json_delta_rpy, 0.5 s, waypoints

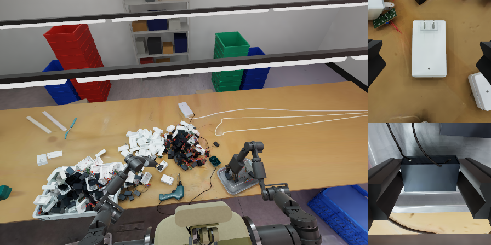R 471 -299 32, -6 22 -97, -96 -28 -1, 47. L 594 211 96, 37 -38 -85, -72 -70 0, 76. Camera -98 48 1245, 69 -4 -73, -9 -100 -3

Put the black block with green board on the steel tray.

{"right": {"position": {"x": 0.0, "y": -0.3, "z": -9.2}, "rotation": {"roll": -0.1, "pitch": 0.1, "yaw": 0.3}, "grip": 0.80}, "left": {"position": {"x": 0.2, "y": -0.2, "z": 0.2}, "grip": 1.00}}
